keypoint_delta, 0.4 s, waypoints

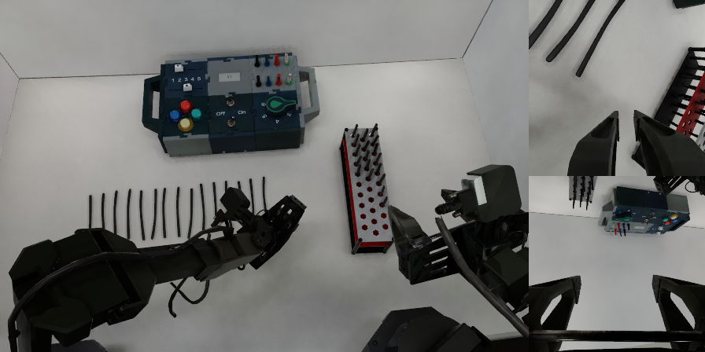R 188 545 218, -30 57 77, -95 -6 -32, 71. L 31 871 314, 35 79 50, 60 -60 53, 13. Camera 931, -2 90 43, 100 2 0

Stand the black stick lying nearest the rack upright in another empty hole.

R500500500 L496507490461494530435484543
